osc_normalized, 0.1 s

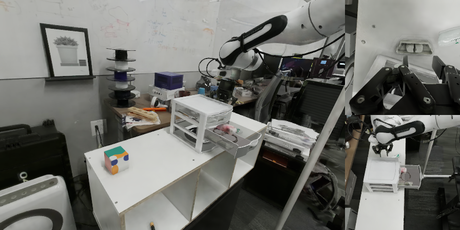R 740 -164 94, 2 16 -99, -94 -33 -7, 46. Camera 275 537 396, 70 -60 -39, -62 -78 8

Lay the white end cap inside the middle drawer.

[0.000, 0.000, 0.000, 0.000, 0.000, 0.000, -0.04]
